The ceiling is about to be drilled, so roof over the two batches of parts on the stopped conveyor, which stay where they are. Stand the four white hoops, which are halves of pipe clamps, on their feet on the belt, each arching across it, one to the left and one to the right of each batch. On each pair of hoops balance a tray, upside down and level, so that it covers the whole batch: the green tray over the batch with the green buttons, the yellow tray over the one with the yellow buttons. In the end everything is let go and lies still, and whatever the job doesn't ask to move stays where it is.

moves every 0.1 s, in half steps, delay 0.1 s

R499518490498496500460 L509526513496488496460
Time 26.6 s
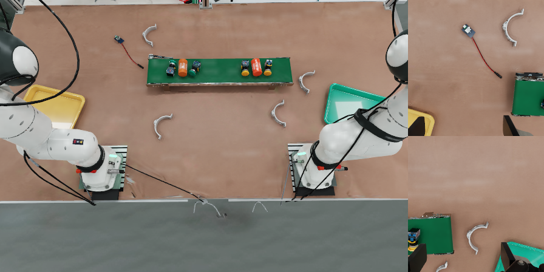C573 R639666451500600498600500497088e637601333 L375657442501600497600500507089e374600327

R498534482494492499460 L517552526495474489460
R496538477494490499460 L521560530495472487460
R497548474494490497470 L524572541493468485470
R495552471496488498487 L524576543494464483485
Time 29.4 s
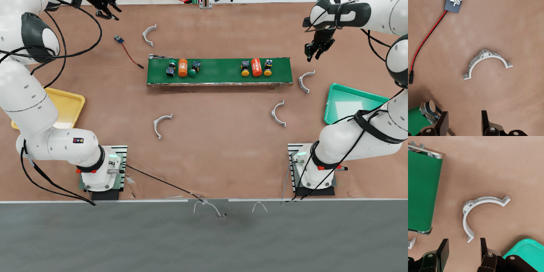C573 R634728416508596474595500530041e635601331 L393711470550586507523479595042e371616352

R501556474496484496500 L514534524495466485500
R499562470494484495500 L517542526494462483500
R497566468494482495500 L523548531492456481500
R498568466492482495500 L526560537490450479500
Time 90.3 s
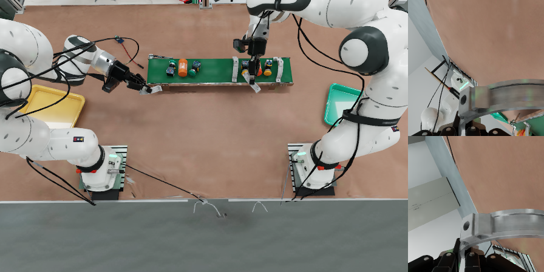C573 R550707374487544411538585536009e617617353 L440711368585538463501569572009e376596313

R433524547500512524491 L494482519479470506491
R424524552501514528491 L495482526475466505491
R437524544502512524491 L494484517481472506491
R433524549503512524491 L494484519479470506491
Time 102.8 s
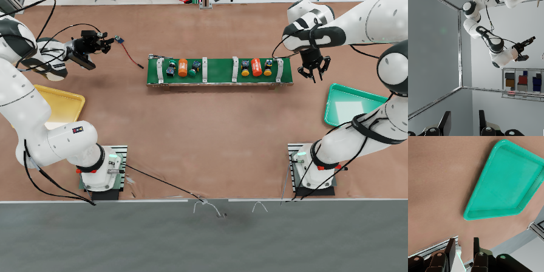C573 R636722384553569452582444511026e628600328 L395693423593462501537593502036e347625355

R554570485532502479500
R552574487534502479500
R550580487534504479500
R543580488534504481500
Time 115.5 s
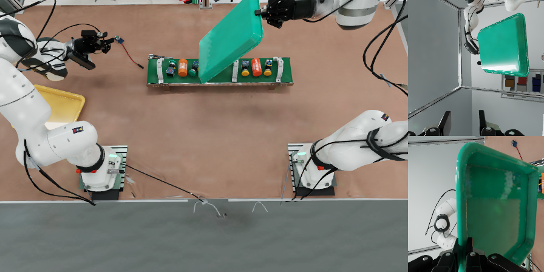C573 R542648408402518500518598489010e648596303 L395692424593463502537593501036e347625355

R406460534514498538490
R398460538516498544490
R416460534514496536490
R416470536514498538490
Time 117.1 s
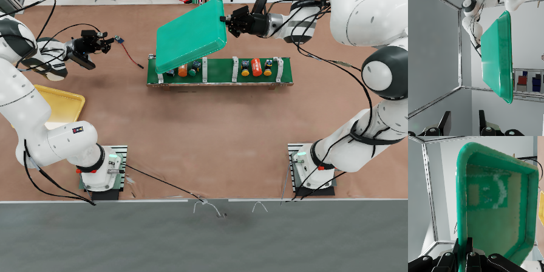C573 R515661415402481498481598493010e619602329 L395692424593463502537593501036e347625355

R470448517514504524490
R474444515514504522490
R478440516512504519490
R482438516512504519490
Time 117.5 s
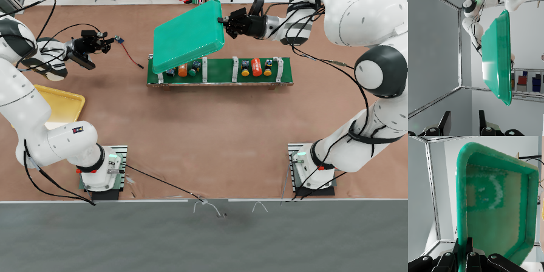C573 R513663416402479497479598494010e616603331 L395692424593463502537593501036e347625355

R482436514512504519490
R482438514512504519490
R485450512510504515490
R489468511507504509490
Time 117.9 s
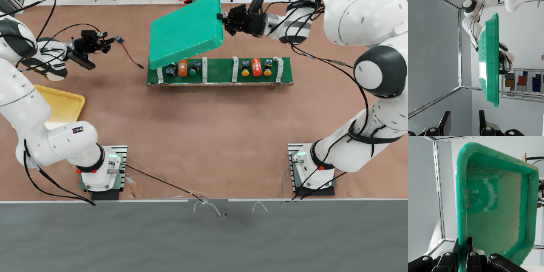C573 R511656417404473497473596498010e616603331 L395692424593463502537593501036e347625355

R495486508504502504490
R502498504
R504502502
R504502502
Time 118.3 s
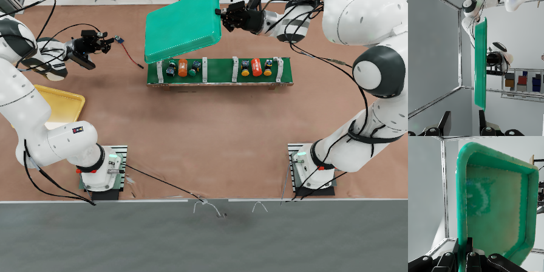C573 R510655418404471498471596500010e616603331 L395692424593463502537593501036e347625355

hold
hold
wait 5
L529500491
L558498482
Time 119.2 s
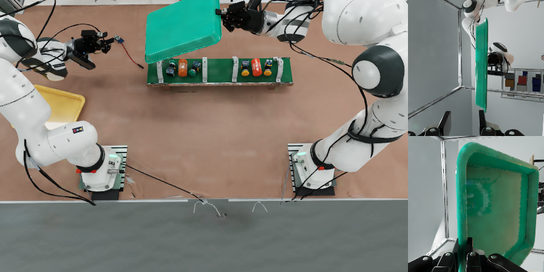C573 R511655418404471498471596500010e615603331 L395693423593463502537593501036e348625355

L556498484
L572494481502496500500
L579492478504494498500
L575492478504494498500
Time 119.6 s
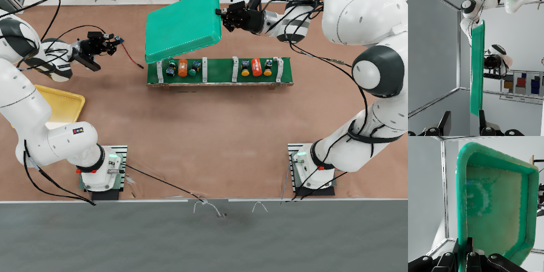C573 R511655418404471498471596500010e615603331 L404693421593463502537593500036e352622354

L581492474504494498500
L585492475504496500500
L577492478504496500500
L579488478506496501500
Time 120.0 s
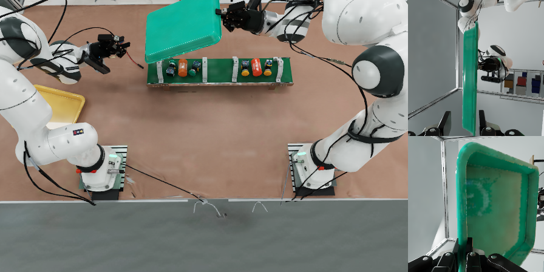C573 R511655418404471498471596500010e615603331 L417692417593463502537593499036e356619352

L576486482506494499500
L568486485506494499500
L559484490504496498500
L549482497
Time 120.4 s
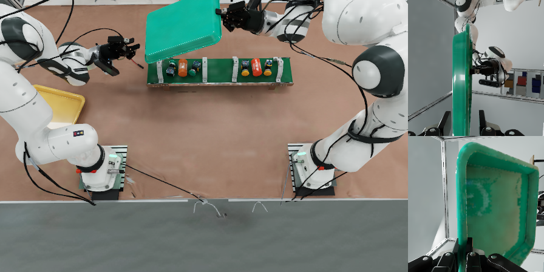C573 R511654418404471498471596500010e615603331 L428691414593463503537593500036e360616350

L540482502504496500500
L532482503506496501500
L524484504504496498500
L522486504
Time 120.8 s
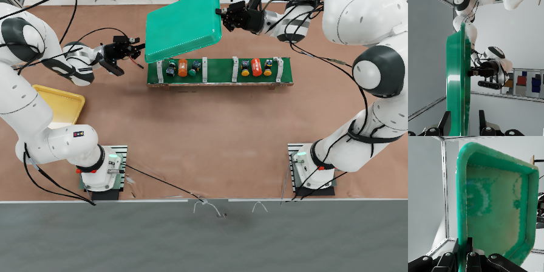C573 R511654418404471498471596500010e616603331 L433689414593463503537593501036e363614349

L520488504
L522488504
L524486504
L521486506
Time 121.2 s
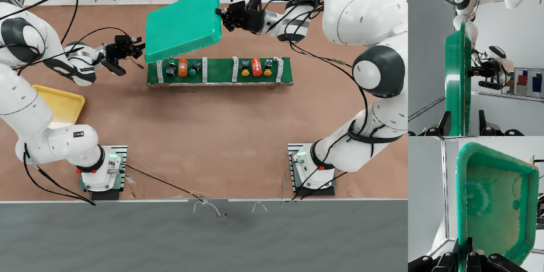C573 R511654418404471498471596500010e616603331 L435688414593463504537593501036e364614348

L516488506
L512490505
L508492505
L506492505
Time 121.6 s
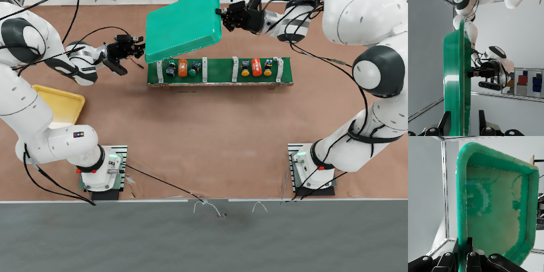C573 R511654418404471498471596500010e616603331 L436688414593463504537593501036e364613348

L505492507
L505492507
L506494505
L504496502
L500498502504500500464
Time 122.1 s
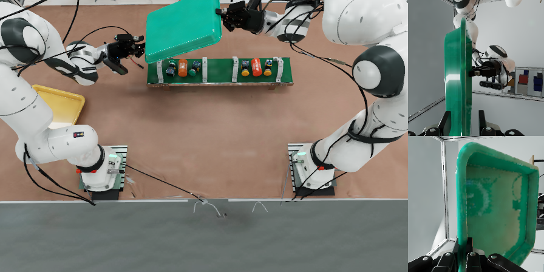C573 R511655418404471498471596500010e616603331 L437687414592462504538593502036e364613348

L498500502502500500464
L498500502502500500465
L498500502502500500481
L498500502500500500494
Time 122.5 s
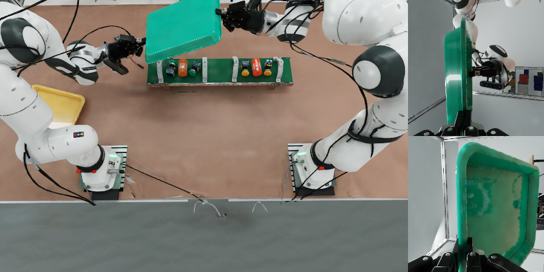C573 R511655418404471498471596500010e616603331 L437687414593462504538593503006e364613348

L498500502500500500494
L498500502500500500494
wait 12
R500498498
R500496498
R500496498500500500533
R502496498500500500533
R502498498500500500533
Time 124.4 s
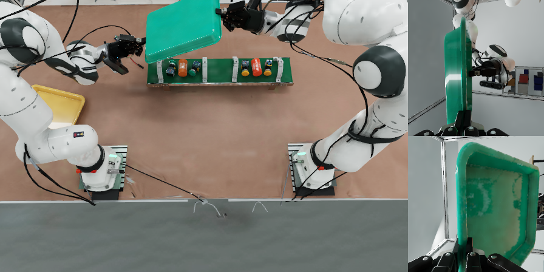C573 R511654418404471498471596500021e616603331 L437687415593463505537593503006e364613348

R502500498500500500522
R500506500498500500509 L505496492
R498510502 L509494491
R498510504 L509494491
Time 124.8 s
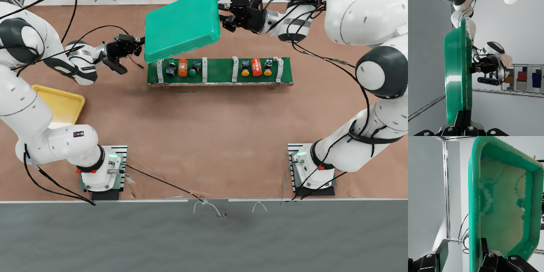C573 R511653417404471498471596500043e617603330 L436687415593463506537593503006e364613347

R498508504 L509496491
R496506504 L505496492
R495506506 L503498494
R495506506
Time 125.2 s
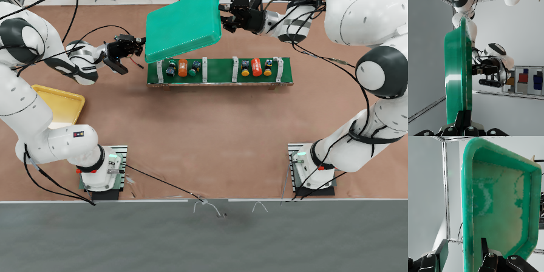C573 R511653417404471498471596499043e617603330 L437687414593462504537593503006e364613348

R495506506
R521512506
R546518507
R574518504502500500488
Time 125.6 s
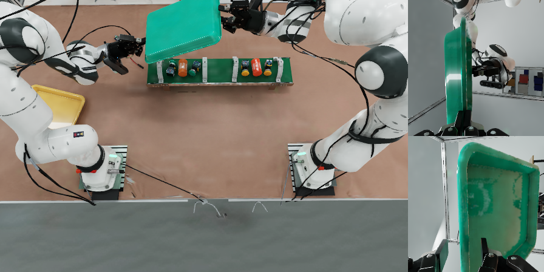C573 R512655418404471499471596499043e617603331 L437686414593462504538593503006e364613348

R595516496502498502488
R592510489504498502488
R594510484 L496512502499500506495
R593510475506496503500 L496524502501500512495
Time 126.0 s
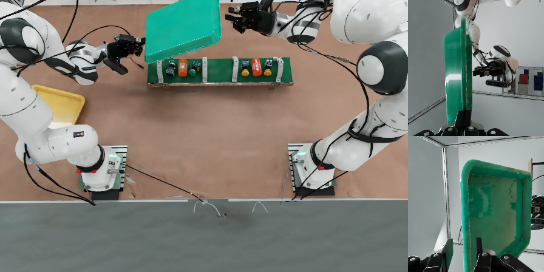C573 R525659420404471501471596498031e619603332 L437687414593463504537593503006e364613348

R597510472506496503500 L494534503500500518495
R575502472506498503500 L498528504500500516494
R577504472508500505500 L495534506500500518494
R580504468508498505500 L495538506500500520494
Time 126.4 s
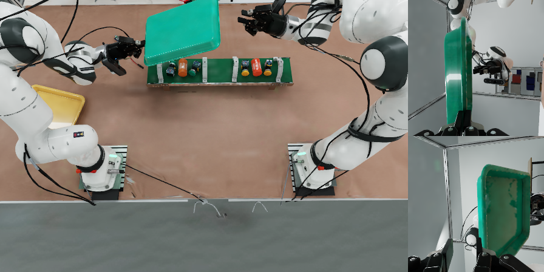C573 R537662420404471501471596497031e622603333 L435691414595468504532595502006e364613348

R592510467508498505500 L493548507502500522495
R575506472508498503500 L495536506502500518494
R579508474508500503500 L493542507502500518494
R581510472508500503500 L491552507502500520494
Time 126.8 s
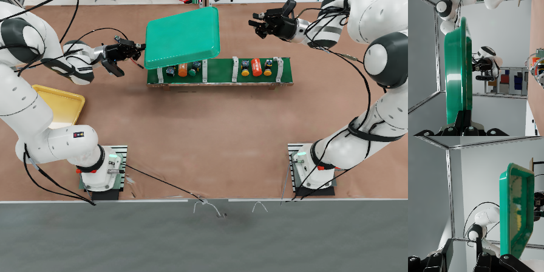C573 R548664419405470501470595497031e625603334 L434697414597476503524597501006e364613348

R589514471508498503500 L489564507502500522494
R571508473508498503500 L491552507502500516494
R575512476508498505500 L491560509502500516494
R577516476508498505500 L493570509502500518495
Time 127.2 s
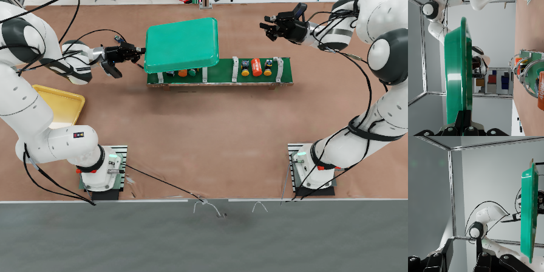C573 R559666418405469501469595497031e628603335 L432704414599485503515599500006e364614348

R587524475508498503500 L491584509502500520494
R571522479508498503500 L495566510502500516494
R575522480506500503500 L497564510505500515494
R577522478506498503500 L499564510504500517495
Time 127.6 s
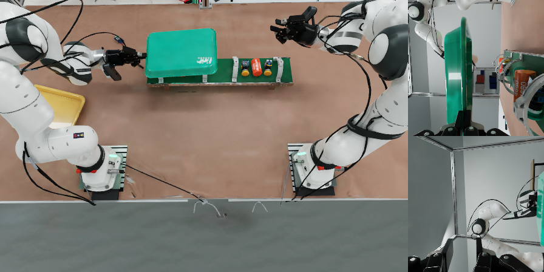C573 R571669417405468501468595497031e630604338 L430714414600493503507600500006e364615350

R585524475508498503500 L499572508504500519495
R569518479508498503500 L499556506503500514494
R572520481508498503500 L501550506503500508494
R576522480508496503500 L501548506504500504495
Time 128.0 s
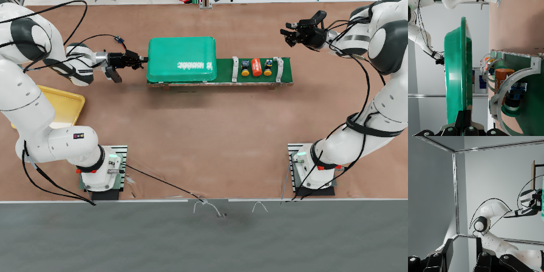C573 R582672415406467502467594497031e632606341 L430722414600500503500600500006e364618353

R586524481508496503500 L499552508
R570518485508496503500 L499544508
R574520488508496503500 L499534508
R576522486508496503500 L501524508
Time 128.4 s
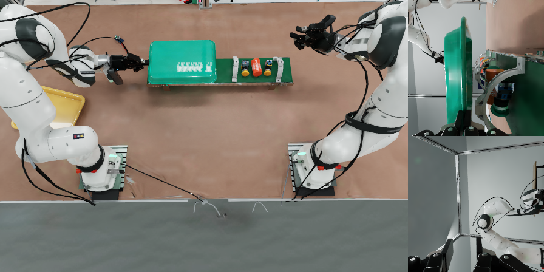C573 R593675414406466503466594498031e634608346 L430727414600500503500600499006e364620356

R586526483508496501500 L501516506
R570520485508496501500 L502510504
R574520486508496501500 L502510504
R578520484508494503500 L502512504
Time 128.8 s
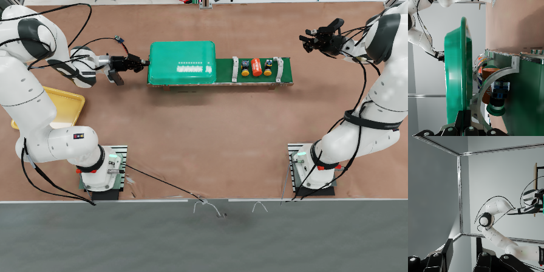C573 R603679413406465504465594498031e637612351 L430728415600500503500600499006e364622357

R588524481508494503500 L500512504
R570520485508496501500 L500512504
R576522486506496501500 L500518502
R578522482506494503500 L502524502
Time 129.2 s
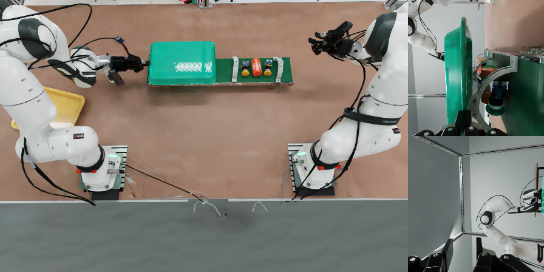C573 R614682412407465504464593498031e640616356 L430729415600500503500600500006e364622357

R588522481508494503500 L502530502
R570518483508496503500 L502526504
R576520484508496503500 L502520504
R574520482508494503500 L500514504
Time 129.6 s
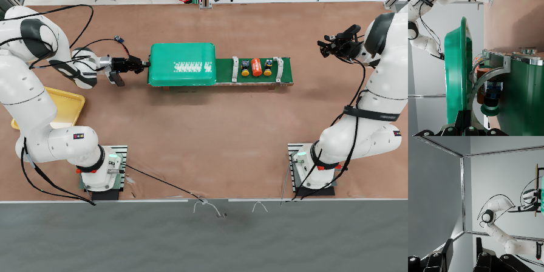C573 R625685412407464504464593498031e645621360 L430732415600501503499600500006e364624358

R572518481508494503500 L500508504
R566516483508494503500 L500506504
R558514484506494503500 L500504502
R546510485506494503500
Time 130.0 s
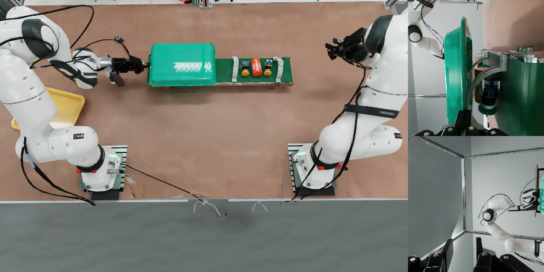C573 R635688411407464504464593498031e649626364 L430732415600501503499600501006e363624359

R538506486508494503500
R530504485508494503500
R526502485508494503500
R524500484508494503500
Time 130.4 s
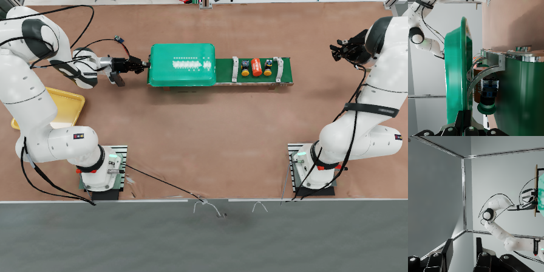C573 R640690411407464504464593498031e652629365 L430733415600501503499600501006e363624359

R524500484508494505500
R524500484508496505500
R522500484508496505500
R518498484508496503500
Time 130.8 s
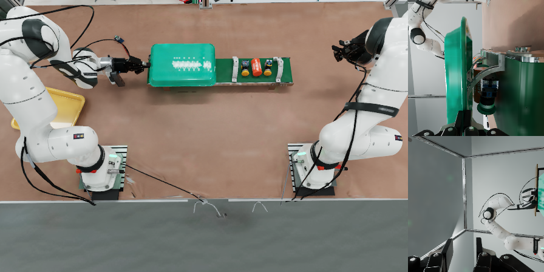C573 R643691411407463504463593498031e654630366 L430733415600501503499600501006e363624359

R512496483506494503500
R508494485506494503500
R506492484506494503500
R506492484506496503500
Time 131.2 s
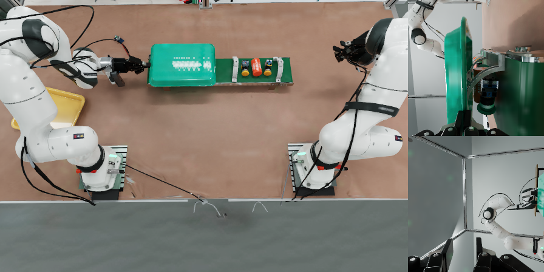C573 R643691410407463504463593498031e654631366 L430733415600501503499600501006e363624359

R506494484506496503500
R505496488506496503500
R505498492
hold
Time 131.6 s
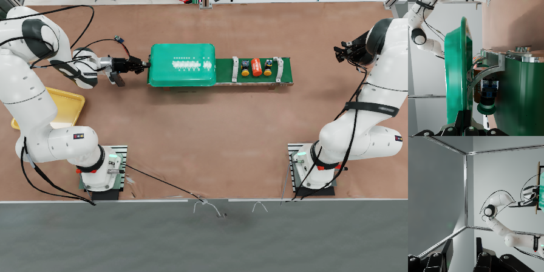C573 R644690409407462501462593500031e655631366 L430733415600501503499600501006e363624359

hold
hold
hold
hold
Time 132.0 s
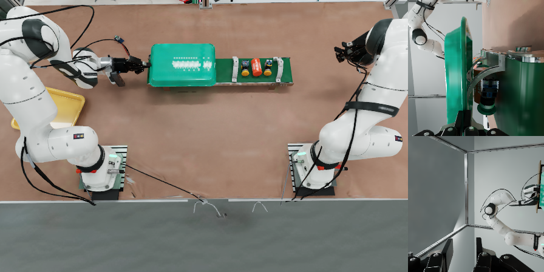C573 R644690408408462501462592500031e655632367 L430733415600501503499600501006e363625359

hold
L500504502
L498510502500498498494
L498514500
L498518500
L498514502
L498508504
L498504504
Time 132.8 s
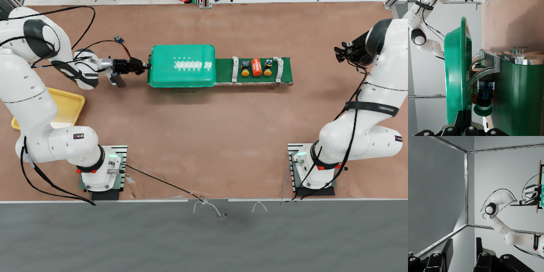C573 R644690408408462501462592500031e655632367 L430735415600501503499600501006e363626360

L496504504
L496502504
L496502504
L496502504
L498502504
L498502504
hold
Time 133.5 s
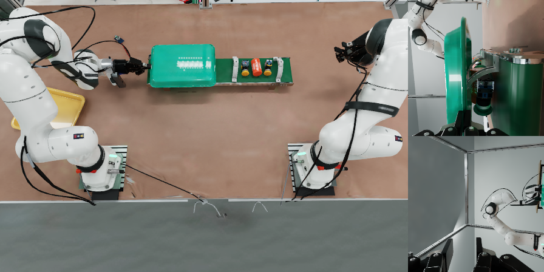C573 R644690408408462501462592500031e655632367 L430735415600500503500600501006e363626360

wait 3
L500496502
L500490502
L502488502500498502494
L504488502
L504490502
L504492500
L504496500
L504502500
L504502500
L504502500
L504502500
L504502500
L504502500
L504502500
L504502498
L502502498
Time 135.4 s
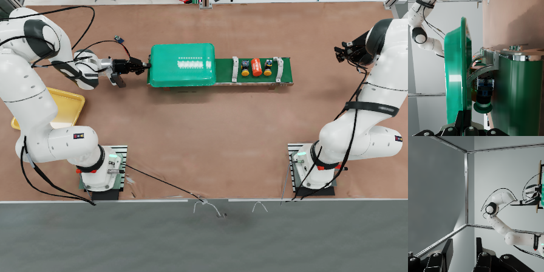C573 R644690408408462501462592500031e655632367 L430735415600500504500600502006e363626361

L502502498
hold
L502502496500500504525
L502502496500500504524
L500502496500500504524
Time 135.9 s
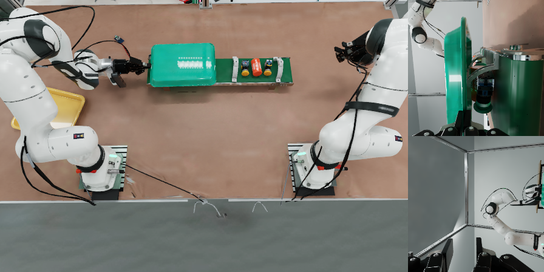C573 R644690408408462501462592500031e655632367 L430736416600501505499600501016e363626361

L503494494500500500513
L503490494
L501488494
L498488496
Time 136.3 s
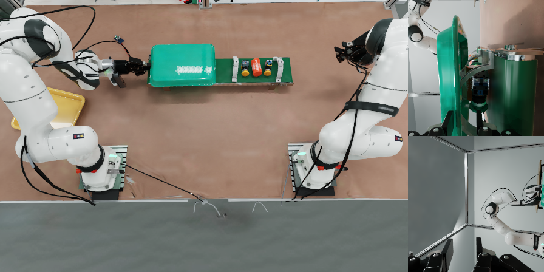C573 R644690408408462501462592500031e655632367 L430737416600502505498600501030e363626360

L498488496
L498490498
L498492498
L498496498
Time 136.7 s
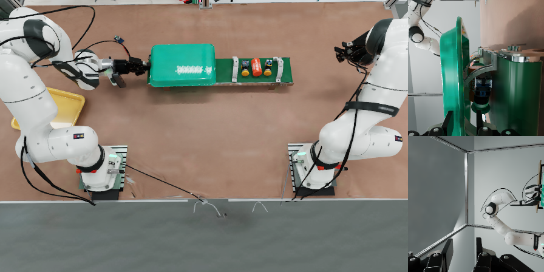C573 R644690408408462501462592500031e655632367 L431735415600502505498600501030e363626360

hold
L472500499
L446498498
L420494496504510502500
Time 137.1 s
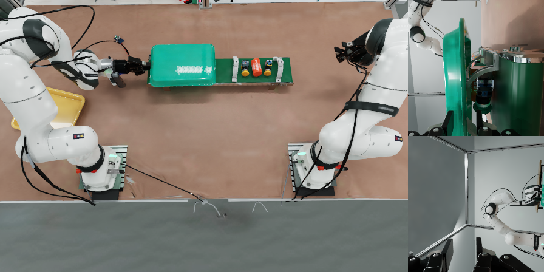C573 R644690408408462501462592500031e655632367 L428735415600501506499600501030e362625360

L405490490507522507500
L410490493507526507500
L408496496509530509500
L408506494509534511500
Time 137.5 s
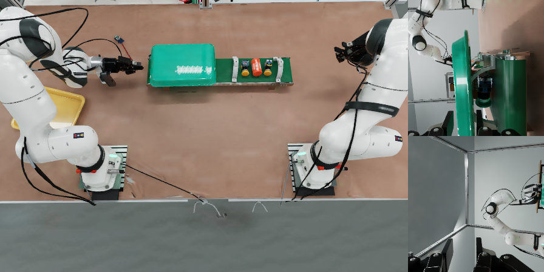C573 R644690408408462501462592500031e655632367 L415732414600504498496600507030e359625359

L408516493507538511500
L402524494507540511500
L398532495507542511500
L408536498505538511500
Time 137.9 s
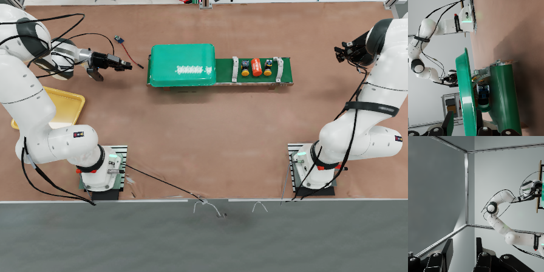C573 R644690408408462501462592500031e655632367 L402731411598511481492599514030e356627359

L404540498507540511500
L400542494509542513500
L414540495507538511500
L410540497509540511500
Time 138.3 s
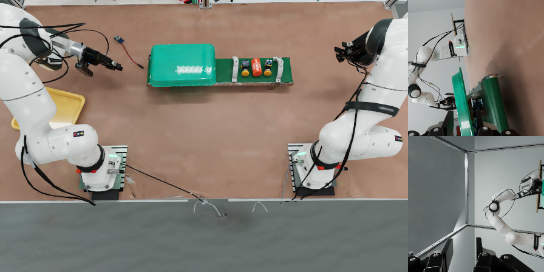C573 R644690408408462501462592500031e655632367 L390732410592517465489597521030e353631362

L402542494511544511500
L418538496509538511500
L412540499509540511500
L402540496511544513500
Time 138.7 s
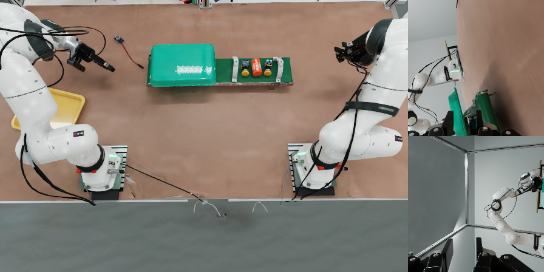C573 R644690408408462501462592500031e655632367 L380734409584524451489595529030e352636364

L390542493512550515500
L384542496514552518500
L382542498514554518500
L382542498514554518500
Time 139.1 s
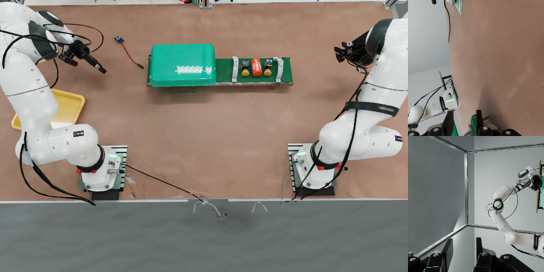C573 R644690408408462501462592500031e655632367 L366736407569534436491592539030e351640367

L382542498514554518500
L382542498514554520500
L413536501510540515500
L411534501510540515500
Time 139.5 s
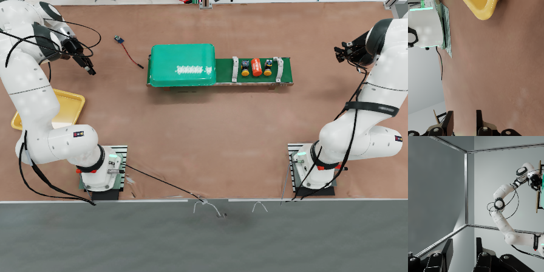C573 R644690408408462501462592500031e655632367 L352739405550544425495587549030e352642368

L403538500510542517500
L413538501509536515500
L407536504510536515500
L397536503512540517500
